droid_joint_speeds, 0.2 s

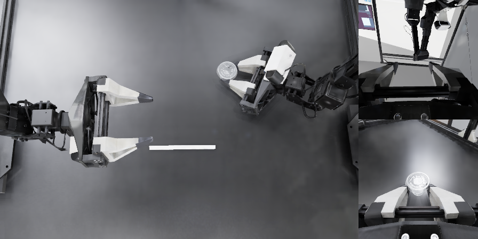R joints -27 28 61 -1 -68 -1, 170 -114 15, 41 84 -35, 90 -44 0, 33. L joints 3 -6 64 2 -60 173, 11 61 210, 1 -100 3, 99 1 -11, 66. Camera -152 9 781, 27 -1 -96, -1 -100 0

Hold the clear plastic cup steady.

[0.00, 0.00, 0.00, 0.00, 0.00, 0.00, 0.58, 0.00, 0.00, 0.00, 0.00, 0.00, 0.00, 0.00]
